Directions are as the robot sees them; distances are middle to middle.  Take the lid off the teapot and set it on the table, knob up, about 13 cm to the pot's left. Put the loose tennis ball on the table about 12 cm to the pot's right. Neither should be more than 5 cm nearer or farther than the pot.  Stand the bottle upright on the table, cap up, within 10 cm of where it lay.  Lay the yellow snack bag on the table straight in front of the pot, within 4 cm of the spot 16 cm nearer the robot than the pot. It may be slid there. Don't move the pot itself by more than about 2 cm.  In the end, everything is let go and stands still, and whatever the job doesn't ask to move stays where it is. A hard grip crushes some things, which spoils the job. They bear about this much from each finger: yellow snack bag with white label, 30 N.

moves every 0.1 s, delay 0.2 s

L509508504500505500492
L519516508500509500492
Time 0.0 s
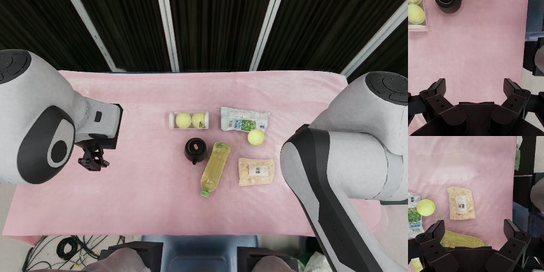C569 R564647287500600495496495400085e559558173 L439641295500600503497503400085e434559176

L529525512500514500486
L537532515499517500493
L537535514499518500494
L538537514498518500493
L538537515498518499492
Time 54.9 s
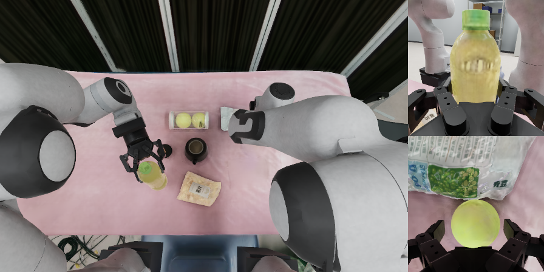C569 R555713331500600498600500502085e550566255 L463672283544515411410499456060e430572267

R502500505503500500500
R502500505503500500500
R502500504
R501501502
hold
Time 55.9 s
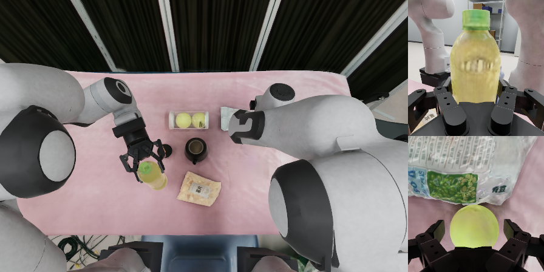C569 R556714332500600500600500502085e550567255 L463672283544515411410499456060e430572267

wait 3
R500499499500500500460
R500499499500500500460
R500498499500500500460
R500498499500500500460
R500498500500500500460
R500499499500500500460
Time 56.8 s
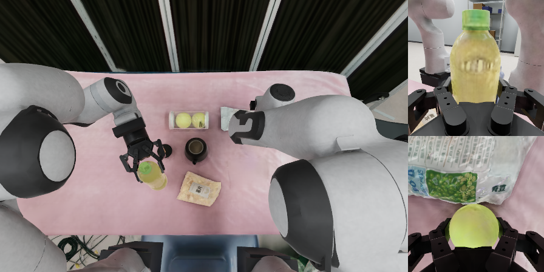C569 R556714332500600500600500502062e550567255 L463672283544515411410499456060e430572267

R500499500500500500460
R500499500
R500499500
R500499500
R500499500
R499488499
R498478499500501500490
R493462497500505500490
R488450494499508499490
R474446487498513499490
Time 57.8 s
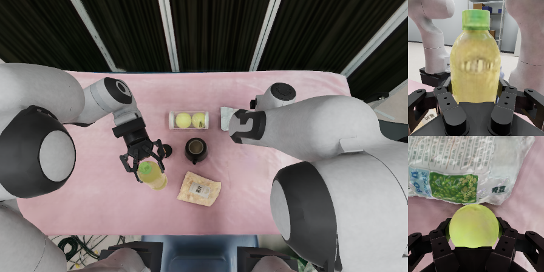C569 R555711333499600502600501501062e551565252 L463672283544515411410499456060e430572267

R462446482498516499490
R454462478498517499490
R452478476497516499490
R459491477497515498490
R464508480497514498490
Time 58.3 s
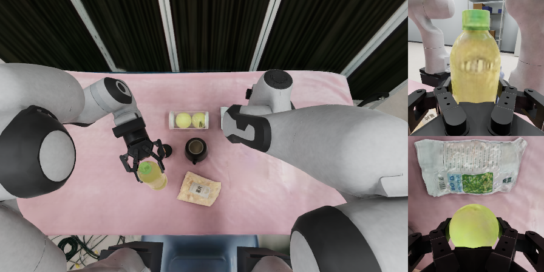C569 R540694330498600503598502483062e551558241 L463672283544515411410499456060e430572267

R467519483497515498490
R471523487498513498490
R477530492499512498490
R482534497499511498490
R487535499499510498490
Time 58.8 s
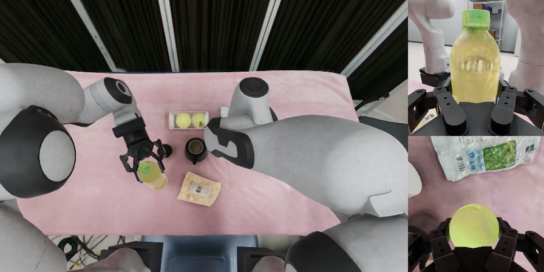C569 R528698323499600501595501469062e548558240 L463672283544515411410499456060e430572267

R490531501500508498490
R493527503500506499490
R494522505500505499490
R495519505500504499490
R495517506500504499490
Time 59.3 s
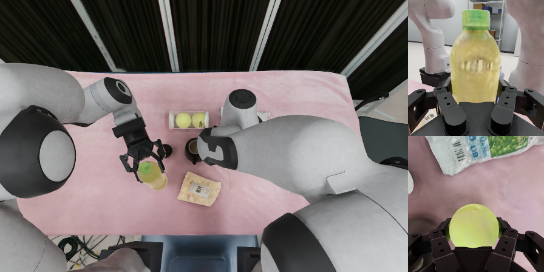C569 R526707322500600500593500463062e544561244 L463672283544515411410499456060e430572267

R495516507500504499490
R495513507500503499490
R495513508
R495513508
R496512508
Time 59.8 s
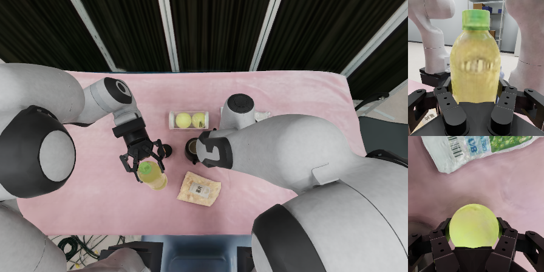C569 R526710321500600500593500462062e542563246 L463672283544515411410499456060e430572267

R496511508
R497509508
R497508509
R497507509500503500523
R497506508500502500523
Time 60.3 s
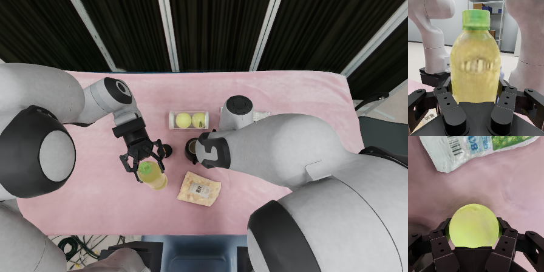C569 R525712321500600500592500462062e541564248 L463672283544515411410499456060e430572267

R497506507500502500523
R498505505500501500517
R499503503500501500507
hold
hold
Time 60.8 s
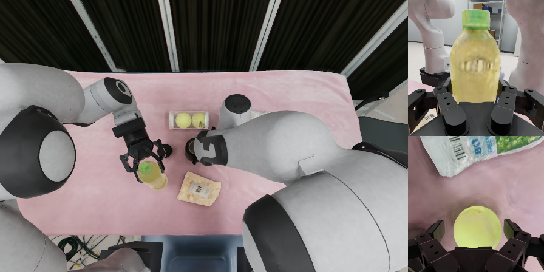C569 R524714323500600500592500460085e540565249 L463672283544515411410499456060e430572267

hold
R500498498
R500498498
R500498498
R500498498
R500498498
R500498498
R500498498
R500498498
R500498498
R501499498
R501499498
R501500498
hold
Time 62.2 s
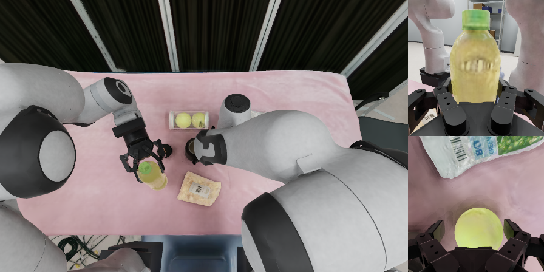C569 R524714323500600501592500460085e540565250 L463672283544515411410499456060e430572267

hold
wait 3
R500491500
R500481500
R503468500
R507457498
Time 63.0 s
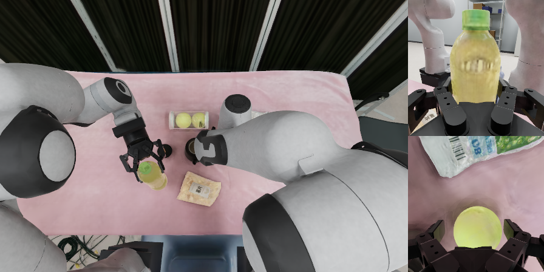C569 R524713323500600501592501460085e542564248 L463672283544515411410499456060e430572267

R519451494
R530449491
R545452488498500498500
R556456485497500498500
R557463485497499498500
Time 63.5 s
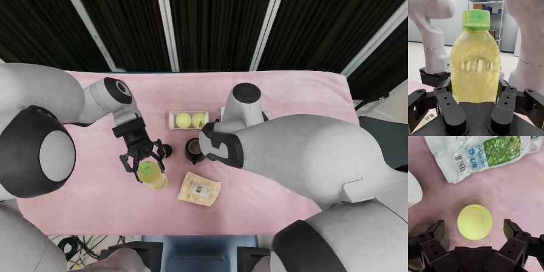C569 R529697325499600503591503459085e548558239 L463672283544515411410499456060e430572267

R554468485497498498500
R549472486497498498500
R544475486497497498500
R539478488497497499500
R534481489497497499500
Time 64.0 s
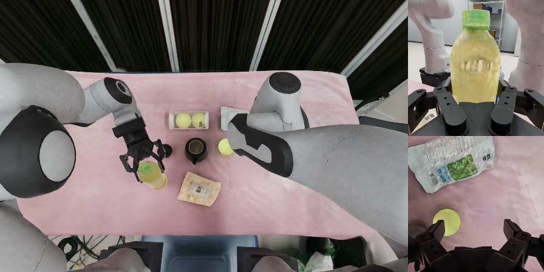C569 R549685322499600503590502457085e558553228 L463672283544515411410499456060e430572267

R529484490497497498500
R522489491497497498500
R518491492497497498500
R517492492497497498500
R517493493497497498500
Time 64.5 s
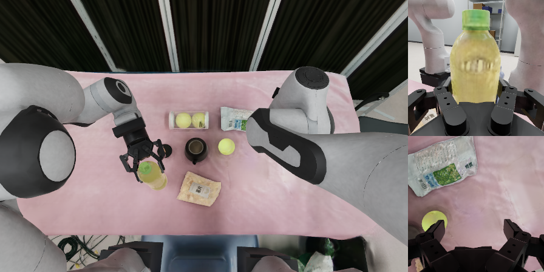C569 R558679321499600503591502458085e563552222 L463672283544515411410499456060e430572267

R516493493497497498500
R516494493497497498500
R515494493497498498500
R516494493497498498500
R514495493497498498500
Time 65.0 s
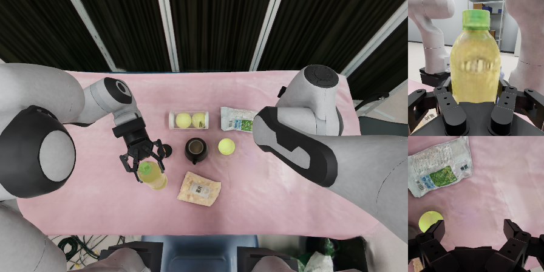C569 R561677320499600503591502458085e564551220 L463672283544515411410499456060e430572267

R511496494497497498500
R509498494497497498500
R507499494497497498500
R507499494497497498500
R507499494497497498500
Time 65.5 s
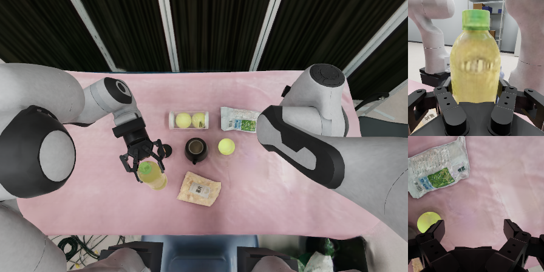C569 R563676320499600503591502458085e565551219 L463672283544515411410499456060e430572267

R506499496497498499500
R504498498
R502499500
R500499502
R499499503
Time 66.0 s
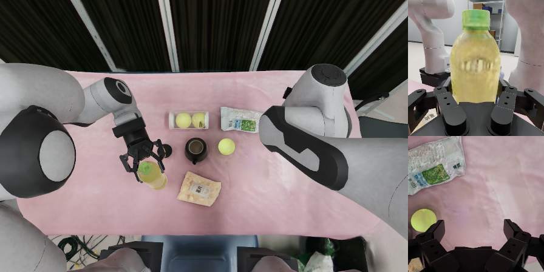C569 R565676318500600500592500460085e565551218 L463672283544515411410499456060e430572267

R498499503
R498500503
R498500502
hold
hold
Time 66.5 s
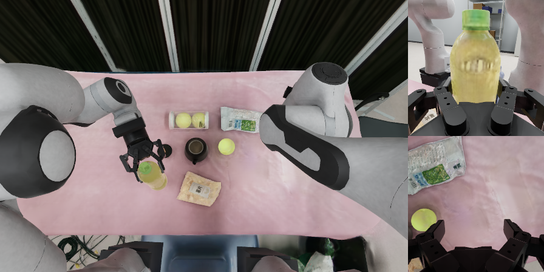C569 R564676319500600500592500460085e565551218 L463672283544515411410499456060e430572267

R501502501
R501502501
R500502501
hold
hold
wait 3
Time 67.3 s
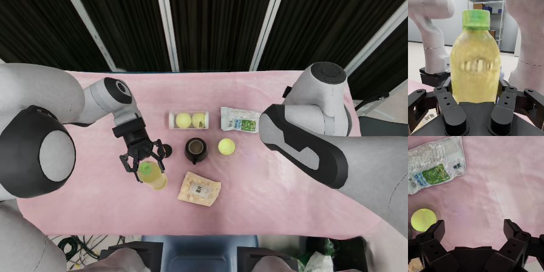C569 R565676319500600500592500460085e565551219 L463672283544515411410499456060e430572267

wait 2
L511499500500498500490
L522498500500495500490
L536497501500491501490
L547498501500488501490
L542500499500489502490
L544501497501488503490
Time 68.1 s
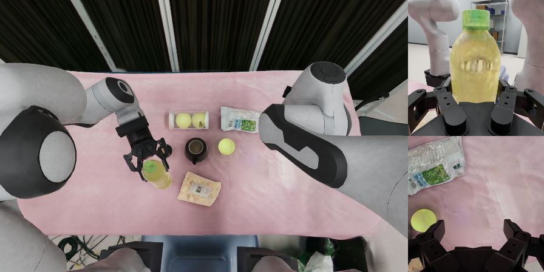C569 R565676319500600500592500460085e565551219 L469671284549513414413501451060e430572267

L546500497501487504490
L543500498502487504490
L545499499502487504490
L547498500502486505490
L543499500502486505490
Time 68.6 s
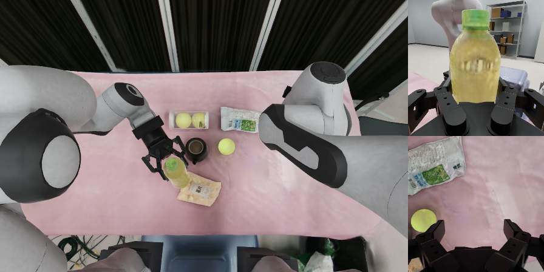C569 R565676319500600500592500460085e565551219 L485671285559511420419501441060e433571266

L545499502502486505490
L546500503501485504490
L541501504501486504490
L542502506501485505490
L543504508501483505490
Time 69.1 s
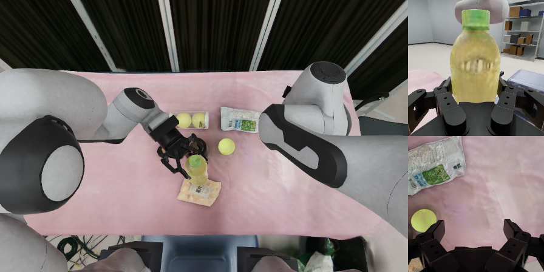C569 R565676319500600500592500460085e565551219 L501670288570511429429501430060e436569264

L539503509501484505490
L539505511501483505490
L540507514500481505490
L533507513500483505490
L529511514500484505490
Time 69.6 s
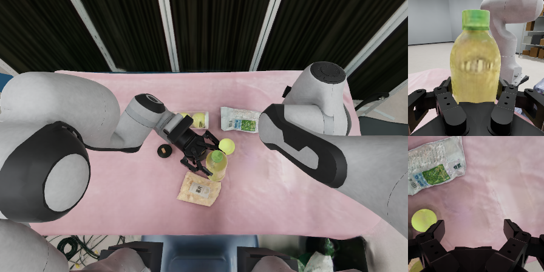C569 R564676319500600500592500460085e565551219 L517671293581511443442501418060e439569263

L525515514500484505490
L517514511500487505490
L511519508500490504490
L507523505500492503490
L504522504500494503490
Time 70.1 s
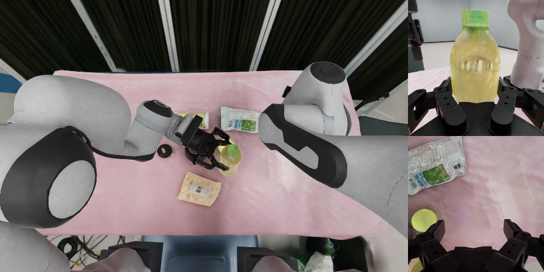C569 R564676319500600500592500460085e565551219 L526674298588512455455500411060e441569264

L503523502501495503490
L502522502501496502490
L503520503502497502490
L503518503502497502490
L503515504502497502490
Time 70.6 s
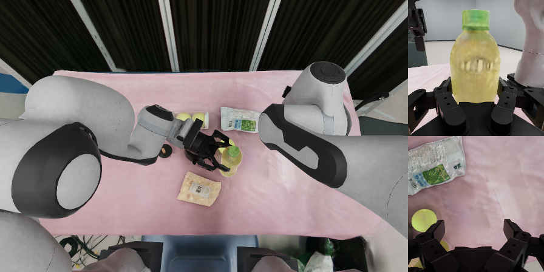C569 R564676319500600500592500460085e565551219 L526680298590512457457499410060e441572266

L503514504502497502490
L503515504502497502490
L502516504502497503490
L502515504502497503490
L502513504502498503490
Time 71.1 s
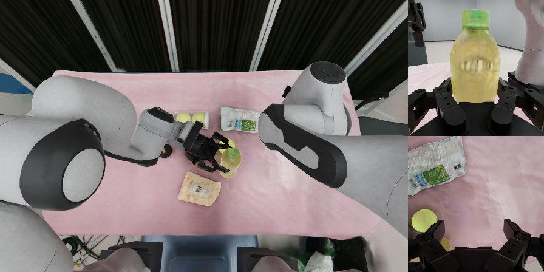C569 R564676319500600500592500460085e565551219 L527683298590512458458499409060e441573268

L503510504502498502490
L502508504502498502490
L502508503502498502490
L502508503502498502490
L501507502501498502490
